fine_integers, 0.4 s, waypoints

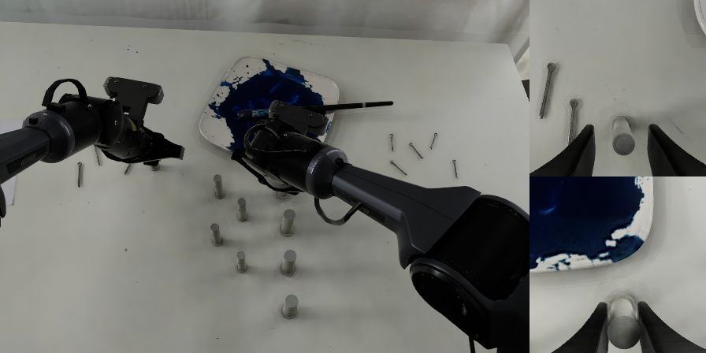R 368 -41 63, 34 -13 -93, -36 -93 -1, 19. L 417 202 60, 37 -7 -93, -19 -98 0, 34. Camera 4 0 716, 49 -1 -87, 2 -100 2
36811,-4093,6307,29774,-5577,5552,1922,41721,20238,5960,30328,-2877,5948,3432

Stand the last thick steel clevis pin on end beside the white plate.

36739,-4235,5461,29719,-5560,5501,712,41935,20102,5228,30328,-2935,5976,3294
